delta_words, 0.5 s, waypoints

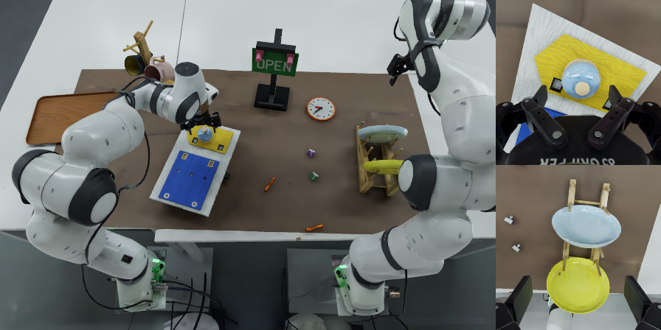R 502 775 672, -1 99 -16, 100 1 1, 88. L -179 1018 647, 0 100 0, 99 0 11, 88. Camera 1145, 0 90 44, 100 0 0

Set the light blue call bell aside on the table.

L right 3 down 29 away 6 tipaway 0
